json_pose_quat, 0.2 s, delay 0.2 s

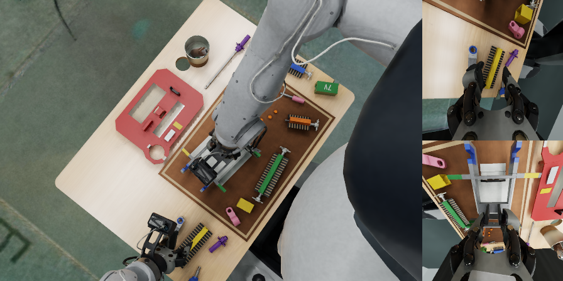R 290 -30 115, 3 17 -99, 99 -13 1, 35. L 222 238 82, -15 -58 -80, -89 -27 36, 36. Camera 224 105 1109, 10 -14 -98, -80 -60 0
{"right": {"position": [0.290, -0.030, 0.115], "rotation": [0.054, -0.750, -0.656, -0.066], "gripper": 0.035}, "left": {"position": [0.222, 0.238, 0.082], "rotation": [0.299, 0.789, -0.527, 0.103], "gripper": 0.036}}

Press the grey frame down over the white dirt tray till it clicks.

{"right": {"position": [0.289, -0.032, 0.113], "rotation": [0.054, -0.750, -0.656, -0.064], "gripper": 0.000}, "left": {"position": [0.208, 0.264, 0.067], "rotation": [0.256, 0.715, -0.630, 0.161]}}
